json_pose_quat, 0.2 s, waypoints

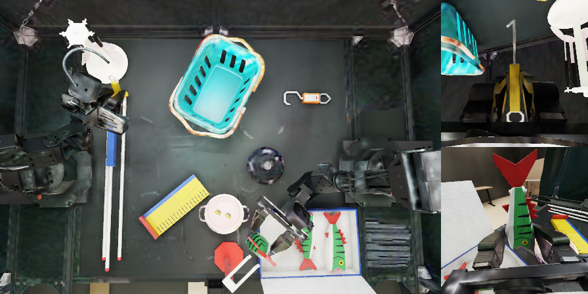R -180 -108 134, -74 66 -6, 66 75 3, 52. L 193 241 192, 71 -33 -62, 43 90 1, 9. Camera -1 3 888, 9 -1 -100, 0 -100 1
{"right": {"position": [-0.180, -0.108, 0.134], "rotation": [0.637, -0.249, -0.684, -0.254], "gripper": 0.052}, "left": {"position": [0.193, 0.241, 0.192], "rotation": [0.423, 0.201, 0.878, -0.094], "gripper": 0.009}}

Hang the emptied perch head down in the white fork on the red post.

{"right": {"position": [-0.180, -0.112, 0.128], "rotation": [0.635, -0.252, -0.687, -0.247], "gripper": 0.036}, "left": {"position": [0.220, 0.250, 0.190], "rotation": [0.457, 0.130, 0.879, -0.041], "gripper": 0.004}}
